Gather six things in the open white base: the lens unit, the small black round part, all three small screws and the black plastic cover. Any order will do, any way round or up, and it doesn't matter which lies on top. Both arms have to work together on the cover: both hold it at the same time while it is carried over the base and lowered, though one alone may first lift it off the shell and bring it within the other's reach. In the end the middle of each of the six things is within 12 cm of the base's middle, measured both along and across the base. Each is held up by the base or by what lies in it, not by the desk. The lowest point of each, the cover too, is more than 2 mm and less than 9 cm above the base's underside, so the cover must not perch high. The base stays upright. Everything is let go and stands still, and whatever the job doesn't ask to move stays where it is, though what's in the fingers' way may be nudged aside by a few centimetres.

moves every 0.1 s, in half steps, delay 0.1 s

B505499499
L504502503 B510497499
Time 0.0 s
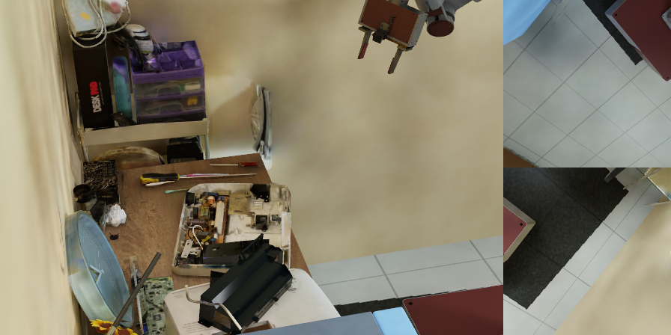C534 R580713684476596490423487562084e629702732 L616660480503600502552496585085e650643438 E500545

L504504503 B514496500
B518495500
B519495500
B519494500
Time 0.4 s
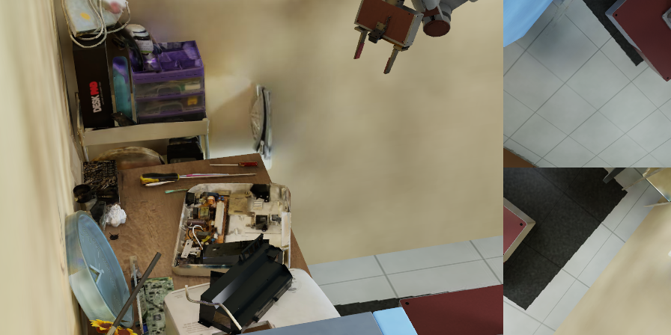C534 R576713685476596490423487562084e626702732 L613660480503600502552496585085e647643438 E500545

B519494500
B519494500
B519494500
B519494500
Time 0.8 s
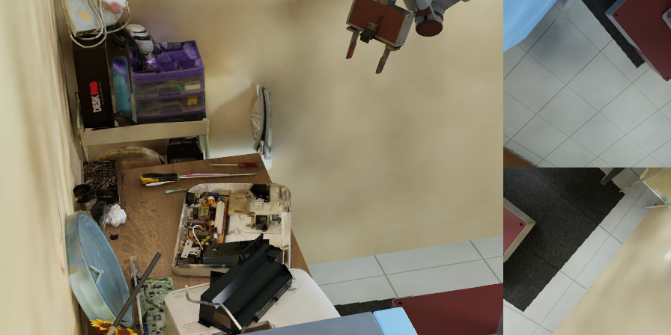C534 R571713685476596490423487562084e621702732 L608660481503600502552496585085e642643439 E500545

B519494500
B519494500
B519495500
B519495500
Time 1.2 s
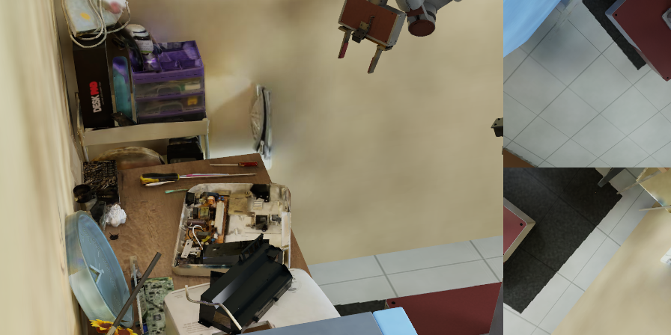C534 R566713685476596490423487562084e616702733 L603660481503600502552496585085e637643439 E500545

B519495500
B519494500
B519494500
B519494500
